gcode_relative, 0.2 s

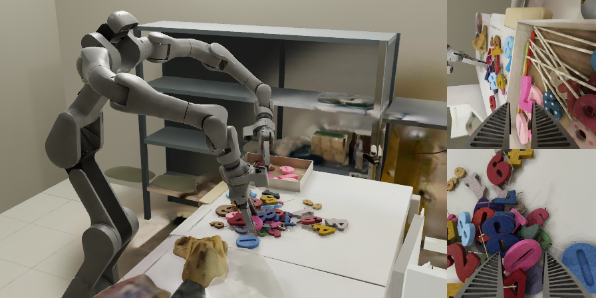R 599 -232 35, 19 32 -93, 22 -94 -28, 69. L 530 196 56, 29 -82 -50, -17 47 -87, 36. Camera 1018 -1670 832, -32 88 -34, 94 34 0

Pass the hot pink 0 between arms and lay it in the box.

T1 G91 G1 X1.0 Y1.5 Z-3.7 A0.0 B0.0 C0.0 S70.4
T2 G91 G1 X-1.1 Y2.9 Z0.8 A0.0 B0.0 C0.0 S37.9
